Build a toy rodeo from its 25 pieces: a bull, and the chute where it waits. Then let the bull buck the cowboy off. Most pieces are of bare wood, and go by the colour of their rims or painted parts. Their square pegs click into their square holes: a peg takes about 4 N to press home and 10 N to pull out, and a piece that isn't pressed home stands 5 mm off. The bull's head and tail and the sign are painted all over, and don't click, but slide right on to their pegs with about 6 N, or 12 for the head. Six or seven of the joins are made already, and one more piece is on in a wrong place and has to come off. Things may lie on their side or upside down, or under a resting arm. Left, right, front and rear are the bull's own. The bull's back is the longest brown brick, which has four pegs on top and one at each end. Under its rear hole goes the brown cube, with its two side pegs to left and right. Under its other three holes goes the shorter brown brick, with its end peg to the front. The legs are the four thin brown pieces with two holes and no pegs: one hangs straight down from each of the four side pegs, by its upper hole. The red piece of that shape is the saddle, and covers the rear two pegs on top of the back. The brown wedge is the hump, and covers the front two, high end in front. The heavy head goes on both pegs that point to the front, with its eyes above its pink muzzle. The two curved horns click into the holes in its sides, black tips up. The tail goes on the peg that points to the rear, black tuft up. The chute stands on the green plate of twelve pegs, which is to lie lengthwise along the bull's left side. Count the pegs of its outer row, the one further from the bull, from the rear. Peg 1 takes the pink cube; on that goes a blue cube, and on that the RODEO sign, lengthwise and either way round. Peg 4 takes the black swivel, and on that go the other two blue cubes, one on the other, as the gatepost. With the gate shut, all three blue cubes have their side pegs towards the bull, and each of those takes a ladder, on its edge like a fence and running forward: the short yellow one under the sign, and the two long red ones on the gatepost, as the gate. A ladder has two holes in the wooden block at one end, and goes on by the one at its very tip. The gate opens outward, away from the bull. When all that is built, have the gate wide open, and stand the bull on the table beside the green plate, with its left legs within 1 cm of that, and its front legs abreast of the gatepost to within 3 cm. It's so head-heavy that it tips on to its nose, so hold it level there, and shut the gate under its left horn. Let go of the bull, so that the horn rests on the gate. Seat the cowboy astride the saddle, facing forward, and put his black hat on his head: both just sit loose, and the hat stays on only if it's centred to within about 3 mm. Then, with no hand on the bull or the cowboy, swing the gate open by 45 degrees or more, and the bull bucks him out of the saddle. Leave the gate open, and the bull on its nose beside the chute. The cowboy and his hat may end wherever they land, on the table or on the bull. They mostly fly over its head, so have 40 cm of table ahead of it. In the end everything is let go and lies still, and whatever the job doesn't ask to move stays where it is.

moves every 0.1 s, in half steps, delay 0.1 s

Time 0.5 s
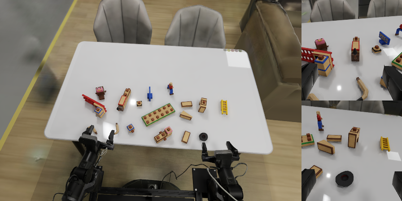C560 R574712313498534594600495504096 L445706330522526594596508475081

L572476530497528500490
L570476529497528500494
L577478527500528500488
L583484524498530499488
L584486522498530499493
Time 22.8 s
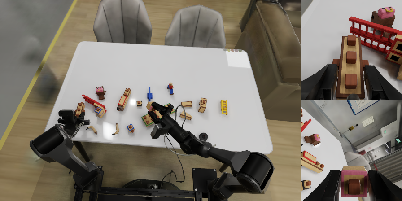C560 R500683345432503574535414536030 L399729361498551586600506499031

L492526488500494487490
L492520491499494492490
L494518492500494497490
L495520493
L492520493
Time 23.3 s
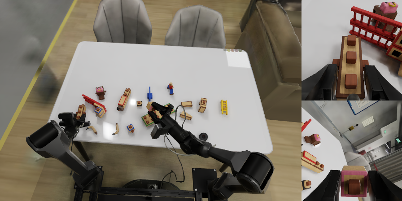C560 R500683345432503574535414536030 L399734360501551586600498500031

L494520492
L495514490
L495508490
L496506489
L496506489
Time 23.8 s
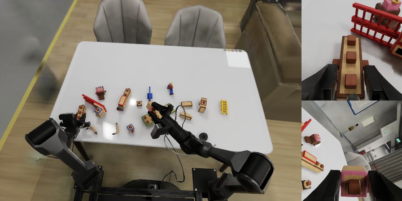C560 R500683345432503574535414536030 L399736361501550587600498500031

L498506490
L498506490
L498506490
L499504492
L498504493
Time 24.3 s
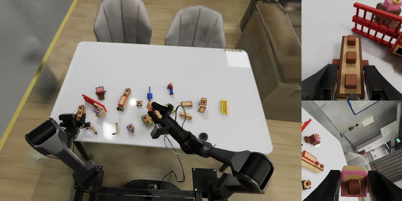C560 R500683345432503574536414536030 L399736361499550587600499502031

L500504494
L500504494
L500504494
L498504496
L500504497
L500504497
L500504497
L500504497
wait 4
L500502497498500499517
L498502499498500499517
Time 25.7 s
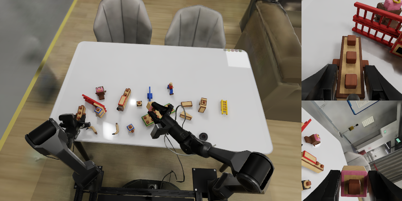C560 R500683345432503574536414536030 L398736360499550587600499502032

L500502500498500499515
L503490508506504500500
L505486512507504501500
L504486511507504501500
L502488510507502501500
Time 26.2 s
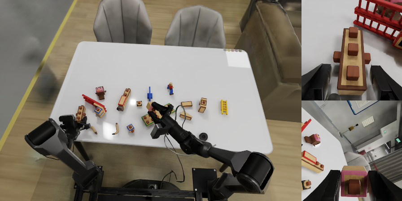C560 R500683345432503574536414536030 L398738358498553585600498503047

R521484515502506504490 L500482497507500501500
R542468531503514508490 L500478482
R541468530503512508490 L500482479
R548464533505514510490 L502482476
R557462535505516510490 L502482476
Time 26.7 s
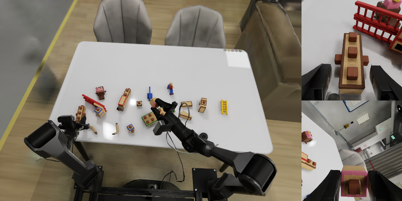C560 R504679349436499577540414533030 L398735357499550586600499502047

R564456539508518509490 L502480473
R581442544511524512490 L504464471500502497500
R596434545512528513490 L505450473501502496500
R609426541514530515490 L497428485497502500505
R615426538514530517490 L490416497496500505505
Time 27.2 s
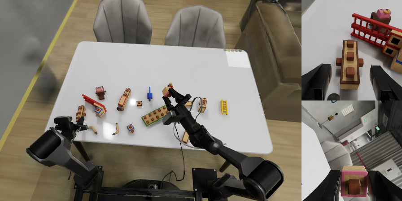C560 R519669357450489586551416519030 L399726353501548588600498500048

R578452525508520512490 L470424522494494516506
R539478513503510505490 L455440540493490523500
R510496503 L447454552494486529500
R503504503 L448456561496484529505
R502506504 L451454566498482527505
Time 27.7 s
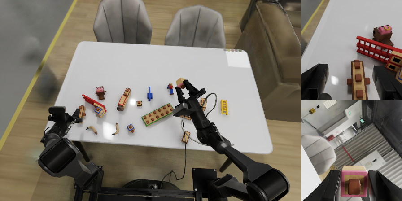C560 R531660361460481590558419509030 L394711360494549587599514498056

R502506504 L451450569499480528500
R500506503 L460468547499482520500
R500506503 L471474549496484517500
R499506502 L480474557496484517500
R499504502 L484464571496484520500
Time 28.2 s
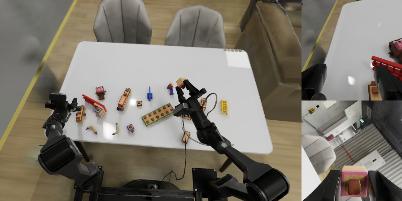C560 R531660361461481590558419508030 L391704372484547587596528502059

R499506502 L482474548497484516500
R499504502 L495478546492484512508
L512482550490486512508
L525476563488488511500
L514482541489490509500
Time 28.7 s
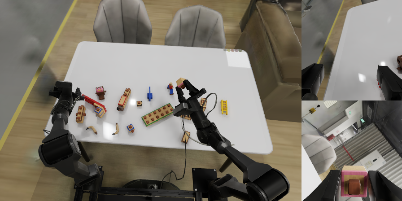C560 R531660361461482590558419509030 L393699384476547585592539505066

L527490533488492505500
L541494532485496505500
L557494541482498506500
L539492528488498505500
L542496518486498504508
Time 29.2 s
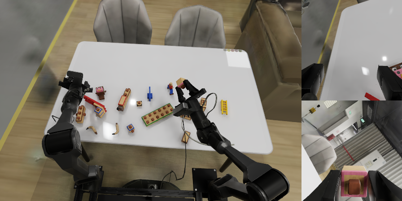C560 R531660361460482590558419509030 L403697394475552581591542501066

L554500514483500501508
L569500517479504503505
L553496512485504503500
L554498504485504503500
L562502501483506501500
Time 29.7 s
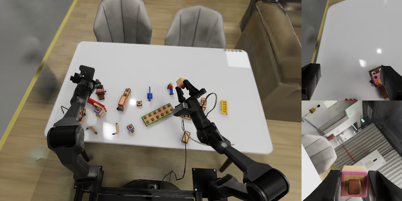C560 R531660361460482590558419509030 L416699399478561576591541494074

L575502501480510501500
L557498499485508503500
L558500494485508503508
L563500491483510501508
L577502490480512501500
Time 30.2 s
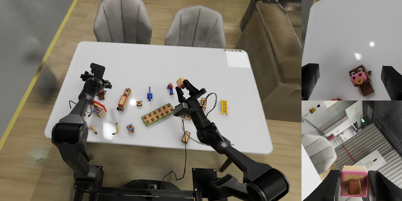C560 R531660361460482590557419509030 L429701400483568572591539484080

L556498490485510503500
L558498484485512503500
L564500481483514501500
L578500477480516501500
L557498480486512501500
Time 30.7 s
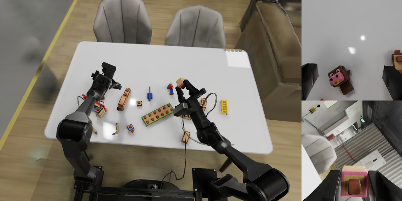C560 R531660361460482590557419509030 L443704399491575565589535472082

L558498476486512501506
L562498471485514503506
L576500467480518501500
L556496472485514503500
L556498469485516503500
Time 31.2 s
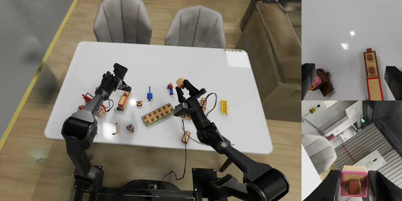C560 R531660361460482590557419509030 L458706396499581559586530459087

L561498463483516501500
L573500458482520500500
L554496462486516501500
L554496459485516503500
L558496455483518501500
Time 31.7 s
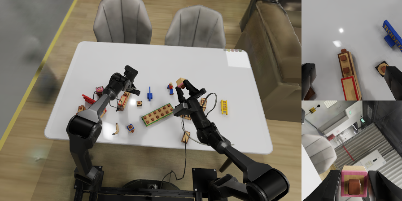C560 R531660361460482590557419509030 L471708391507586551581525447087

L570498447480522501500
L551496456483518501500
L550496451483518501500
L554496446483520501500
L568498437480524501500
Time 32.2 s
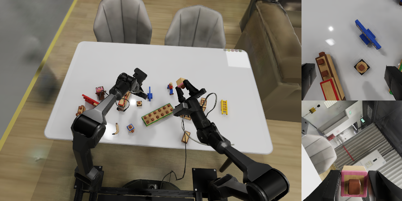C560 R531660361460482590557419509030 L484709385514590541574518435087

L550496448483520501500
L548496444483520501500
L549496437482522500500
L560498427479526500500
L544496440483520501500
